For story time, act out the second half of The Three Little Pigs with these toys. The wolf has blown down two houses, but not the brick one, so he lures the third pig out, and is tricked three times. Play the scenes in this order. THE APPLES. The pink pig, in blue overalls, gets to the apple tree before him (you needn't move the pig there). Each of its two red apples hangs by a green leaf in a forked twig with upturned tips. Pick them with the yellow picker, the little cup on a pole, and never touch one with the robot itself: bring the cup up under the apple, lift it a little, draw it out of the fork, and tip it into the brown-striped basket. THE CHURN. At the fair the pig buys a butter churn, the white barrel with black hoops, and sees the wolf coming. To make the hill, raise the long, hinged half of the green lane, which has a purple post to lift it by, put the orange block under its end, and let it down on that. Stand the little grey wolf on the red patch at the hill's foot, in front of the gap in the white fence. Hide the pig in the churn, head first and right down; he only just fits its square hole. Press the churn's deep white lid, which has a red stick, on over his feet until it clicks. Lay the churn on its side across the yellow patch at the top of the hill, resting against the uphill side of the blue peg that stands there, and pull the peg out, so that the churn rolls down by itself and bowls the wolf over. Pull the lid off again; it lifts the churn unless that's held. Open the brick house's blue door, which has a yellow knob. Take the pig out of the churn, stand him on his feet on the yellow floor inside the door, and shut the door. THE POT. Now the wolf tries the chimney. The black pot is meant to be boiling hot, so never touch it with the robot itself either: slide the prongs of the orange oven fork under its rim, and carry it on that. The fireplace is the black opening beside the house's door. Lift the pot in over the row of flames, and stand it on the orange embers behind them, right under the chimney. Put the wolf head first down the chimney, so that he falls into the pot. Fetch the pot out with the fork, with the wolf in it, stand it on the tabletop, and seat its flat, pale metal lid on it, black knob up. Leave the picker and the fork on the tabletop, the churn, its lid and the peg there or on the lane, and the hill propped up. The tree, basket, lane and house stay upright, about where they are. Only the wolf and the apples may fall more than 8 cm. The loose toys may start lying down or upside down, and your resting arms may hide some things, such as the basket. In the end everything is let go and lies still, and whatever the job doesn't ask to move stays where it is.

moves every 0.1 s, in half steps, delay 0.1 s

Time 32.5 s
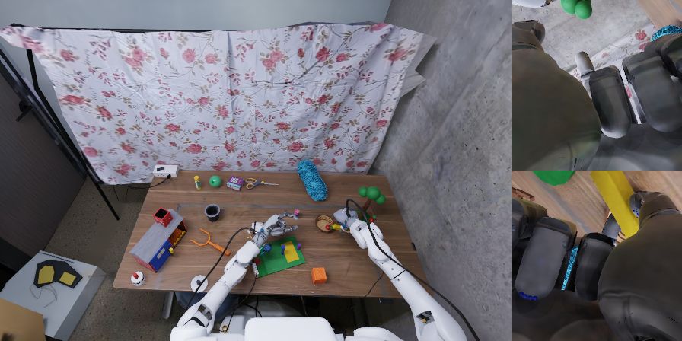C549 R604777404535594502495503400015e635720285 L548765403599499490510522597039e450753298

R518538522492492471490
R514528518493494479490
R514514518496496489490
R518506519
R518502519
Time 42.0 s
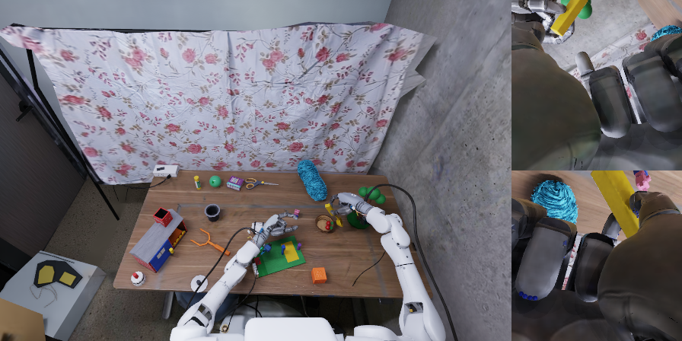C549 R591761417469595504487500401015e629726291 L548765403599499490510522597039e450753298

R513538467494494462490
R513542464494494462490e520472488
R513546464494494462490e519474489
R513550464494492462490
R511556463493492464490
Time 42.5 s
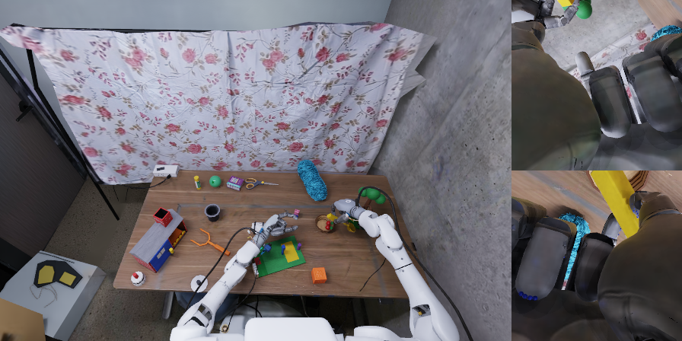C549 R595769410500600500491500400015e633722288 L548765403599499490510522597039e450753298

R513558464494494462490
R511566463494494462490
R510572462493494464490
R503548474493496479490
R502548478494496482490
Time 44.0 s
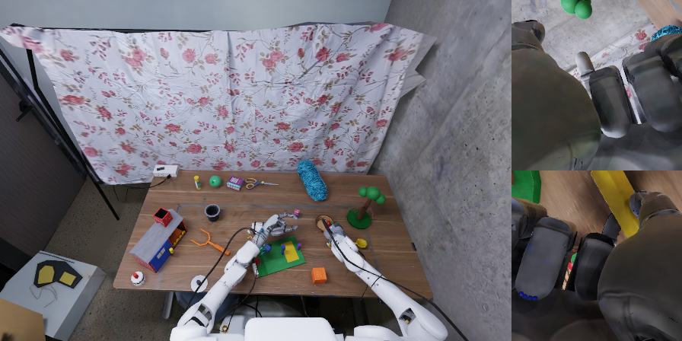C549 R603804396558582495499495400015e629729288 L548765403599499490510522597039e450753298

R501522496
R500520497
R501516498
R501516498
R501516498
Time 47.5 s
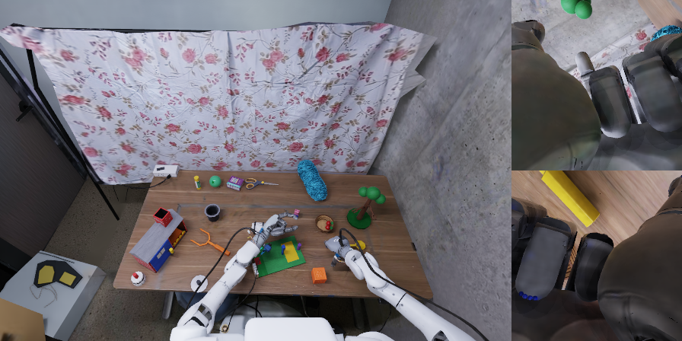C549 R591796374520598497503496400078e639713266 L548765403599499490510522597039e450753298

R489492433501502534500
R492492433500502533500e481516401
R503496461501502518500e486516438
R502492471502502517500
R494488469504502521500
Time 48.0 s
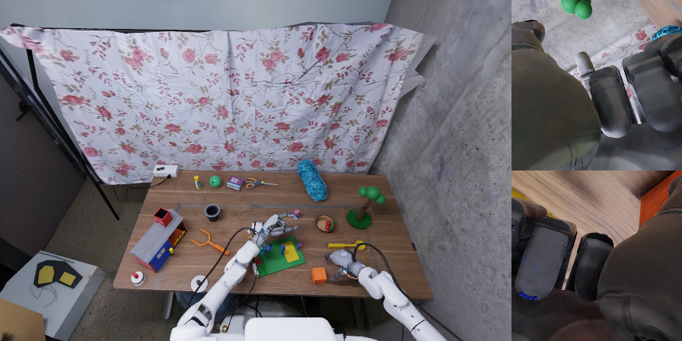C549 R587795360496600497505497400078e637714248 L548765403599499490510522597039e450753298

R494492465502502520500
R500496480501502511500
R503494487501500508500
R498492486501500511500
R500492487503502510500
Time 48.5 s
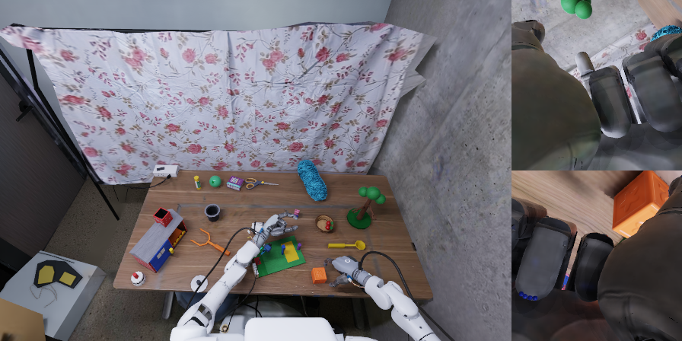C549 R585795353484599497505498400078e635714241 L548765403599499490510522597039e450753298

R501494488501502508500
R500494490501500508500
R501494493502500507500
R501494493502502507500
R501492493502502507500
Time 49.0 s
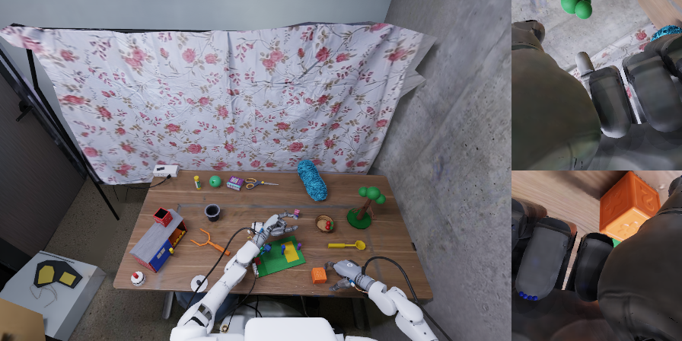C549 R584794349476597498505499400078e634714237 L548765403599499490510522597039e450753298

R502494497
R505494504
R503494505
R502494507
R502494507
R502494507
R503494505
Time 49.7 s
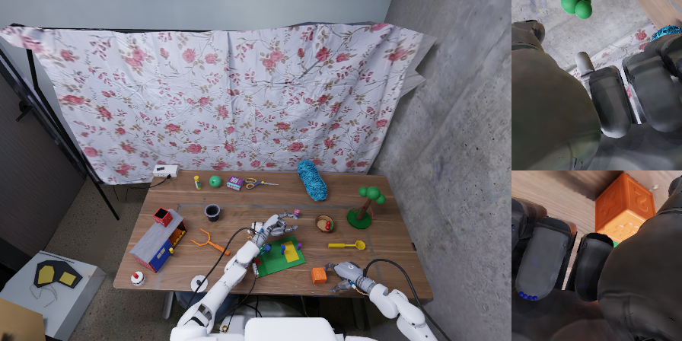C549 R584794348474597498504499400078e633714236 L548765403599499490510522597039e450753298

R502496504
hold
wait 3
R491506518
R480514538
R476522540
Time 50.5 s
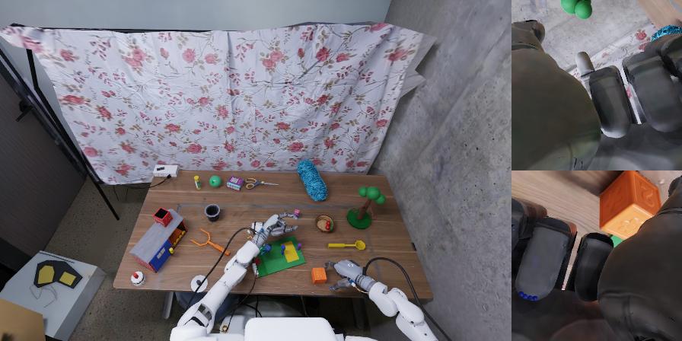C549 R584794351474597499504500400078e633715238 L548765403599499490510522597039e450753298

R476526534
R482528519
R487528507
R492530501
R491530498
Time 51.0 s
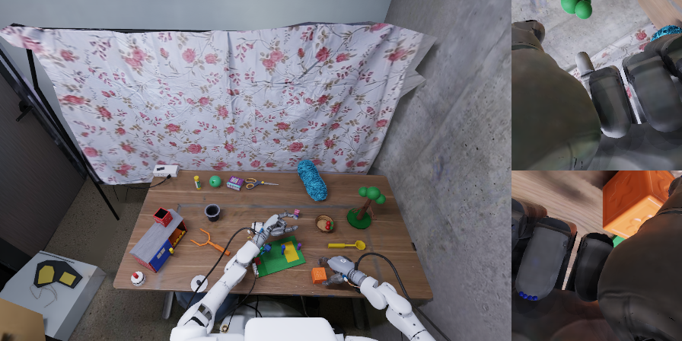C549 R579800357474597499504500400078e634719245 L548765403599499490510522597039e450753298

R496518499500500500460
R498508499500500500460
R501504498500500500460
R500502497500498500460
R500502497498498499460
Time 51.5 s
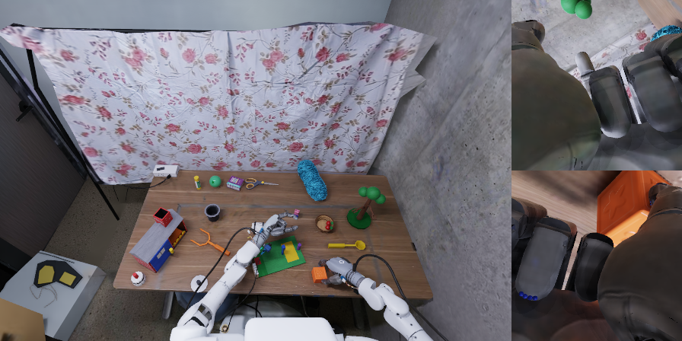C549 R579803357474596499504500400046e634720246 L548765403599499490510522597039e450753298

R498502499498500499460
R498488499
R500472497
R500460500
R503460502
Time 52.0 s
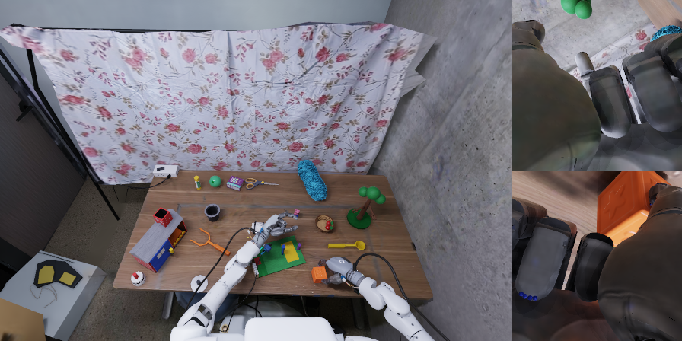C549 R578799357474597498504499400046e634719245 L548765403599499490510522597039e450753298

R502476501
R503490502
hold
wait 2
R504500531500496500490 L498506496505504509500
R507502559502492501490 L497512490509508517500
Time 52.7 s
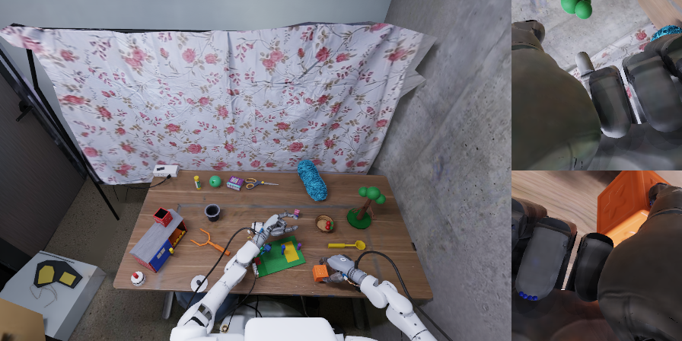C549 R579796358474597498504499400046e635718246 L548766402599500489511521597039e449753298

R510500574503488500490 L496512492511508521500
R508500577503488500490 L497510490511508521500
R508500580503490500490 L497508488510510523500
R508500577503490500490 L497508488511510521500
R506500579503490500490 L499508489513508523500
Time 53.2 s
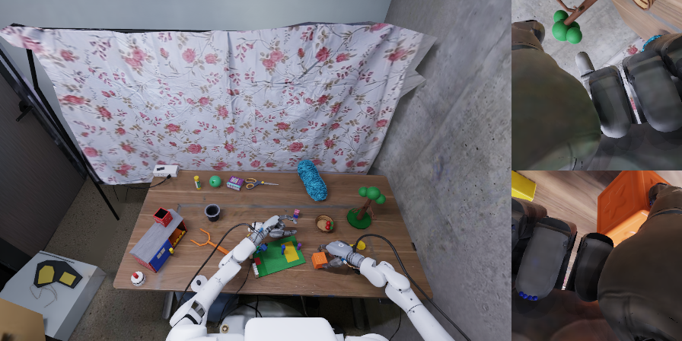C549 R581797376474596497514500401046e635722266 L547770399596522482515514598039e442751300

R505498581503490500490 L499512489513508523500
R505498581503490500490 L499508489511510521500
R505496581503490500490 L499508489511510521500
R506496583502490501490 L497508488511508521500
R505494581503490502490 L497510488511508521500
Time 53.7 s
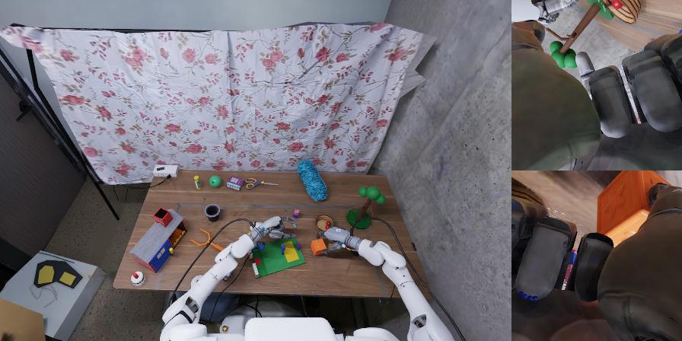C549 R582798392474596495522501403046e631727283 L546773397589541479519509598039e437748302

R505492552 L498512483513512526500
R501492524 L498514483515512532500
R499498504 L498514483517512534500
L500512480516514531500
L498514480515514532500
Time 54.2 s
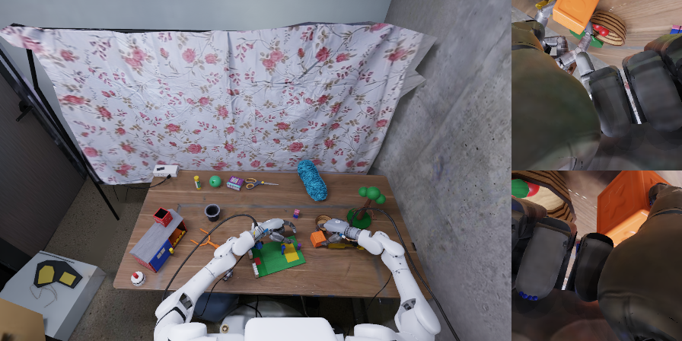C549 R583797400473596495525503403046e627729295 L545779392570568477529503596039e431744305

L498516480515514532500
L499514482518514532500
L500514480518514532500
L501506488509508517500
L501504488508506516500
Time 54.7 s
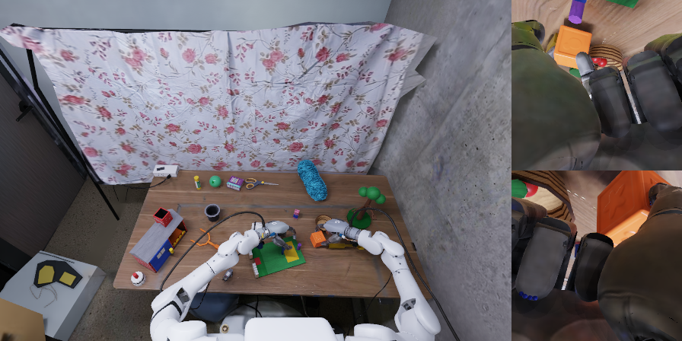C549 R583798400473596495526502403046e627729295 L544783387548586481538499592039e428740308

L496512489510508520500
L503506487511510519500
L501504493506504512500
L501504493504504511500
L499508492507506513500
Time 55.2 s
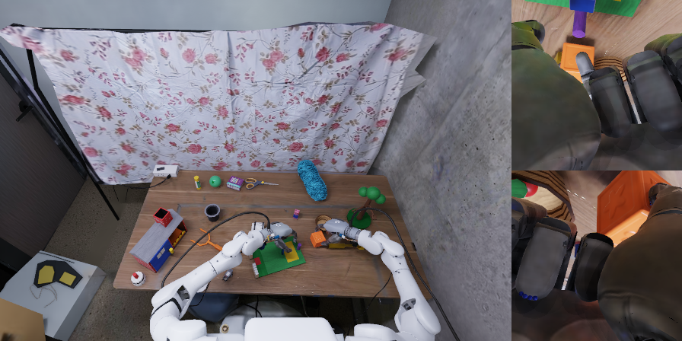C549 R583798400473596495526502403046e627729295 L543786385534593485543499590039e428738311

L499506492509506515500
L500508490508506516500
L501504493504504511500
L504498498
L504496501
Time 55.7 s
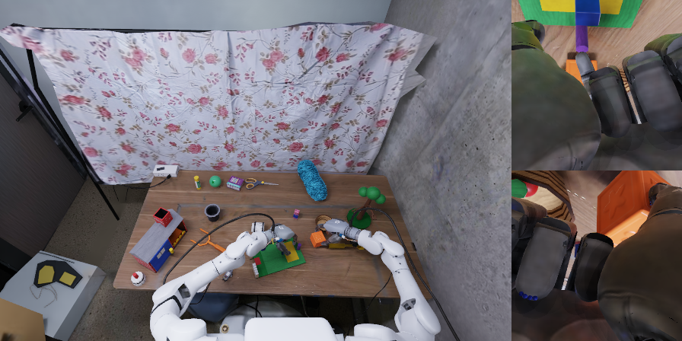C549 R583798400473596495526502403046e627729295 L543788383523596488546500589039e428737312

L504496501
hold
hold
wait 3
L514510514
L529520528
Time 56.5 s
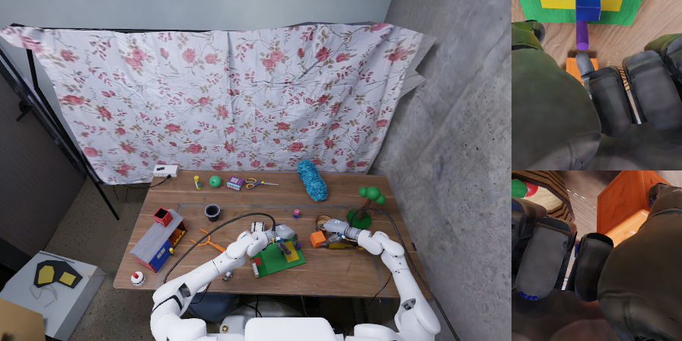C549 R583798400473596495526502403046e627729295 L544788384523596488546500589039e430737313

L537524534
L538526535
L535528530
L529530525
L517530514
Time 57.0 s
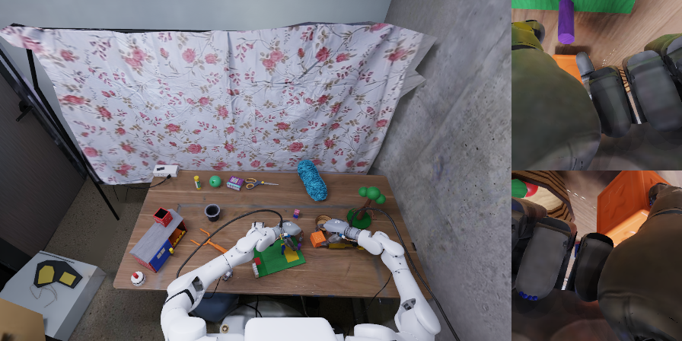C549 R583798400473596495526502403046e627729295 L552794391524596488546499589039e440738318

L510530503
L507530498
L507530495
L504520495500500500460
L501510496500500500460
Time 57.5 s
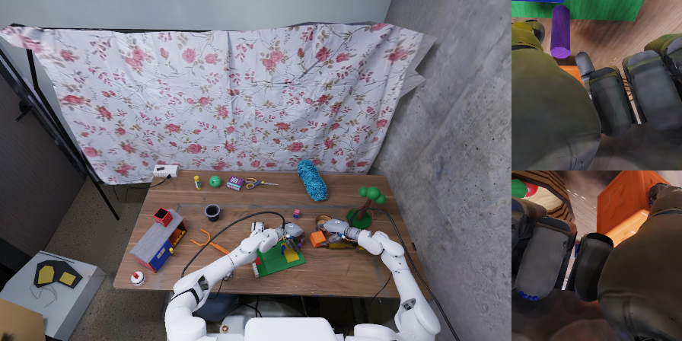C549 R583798400473596495526502403046e627729295 L555800393523597489546499589026e444739319

L501504496498500499490
L500502497498500499490
L500502497498500499490
L494478495504500485490
L488454493508500471490
L479442494510500465490
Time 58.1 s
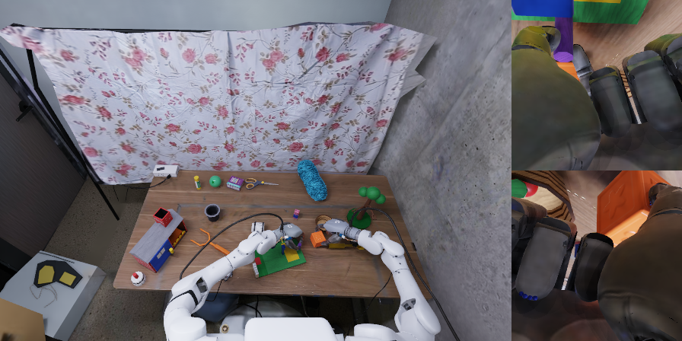C549 R583798400473596495526502403046e627729295 L554796392533594491546492588014e440740316

L475442493510500465490
L471444492512500466490
L468446492512500466490
L463448492510500465490
L461450492510500465490
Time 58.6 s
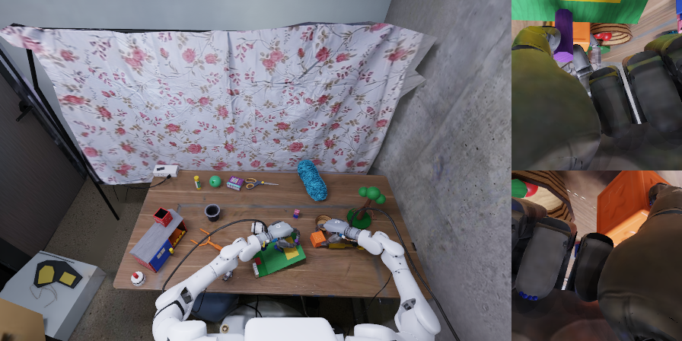C549 R583798400473596495526502403046e627729295 L549783390559581499541471586014e430741308

L474472497506498479490
L489492501502498494490
L495498503
L496500502
L496500502
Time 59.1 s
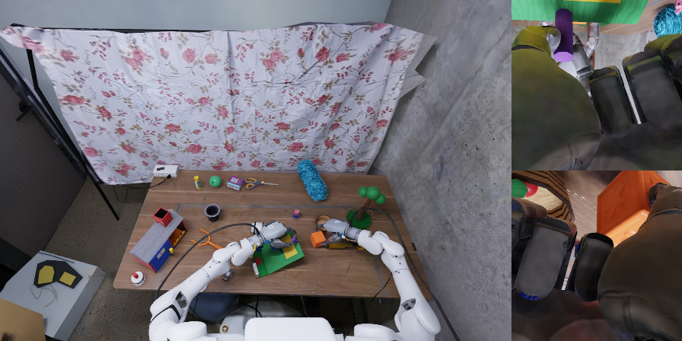C549 R583798400473596495526502403046e626729294 L545778389569573502537463585014e427742305

L496498502
L496500502
L498500503
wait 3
R475506493
R450510483498500499490
R434514474
R434514474498498499490
R436514475
R435512476498498499490
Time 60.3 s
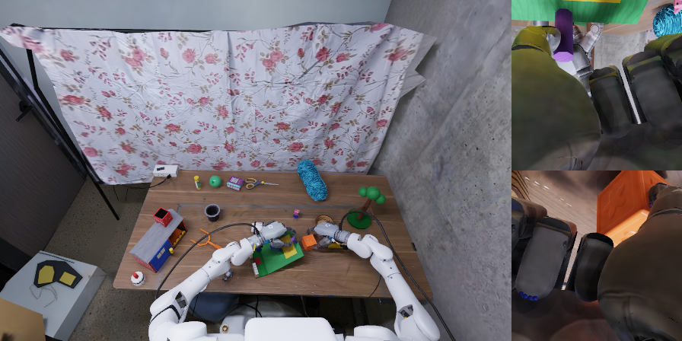C549 R570800396475597495526501403045e626732290 L545778389569573502537463585014e427742305

R442510477
R448508479
R462514483
R474518487
R488512493497500500538
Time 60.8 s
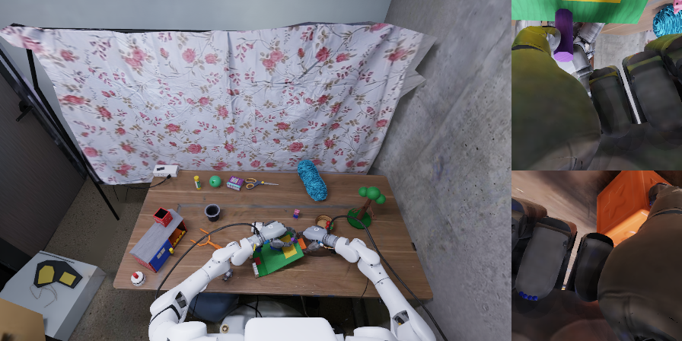C549 R558802392475597494527501404045e623736287 L545778389569573502537463585014e427742305

R495506496499500502538
R497504498500500500528
hold
hold
hold
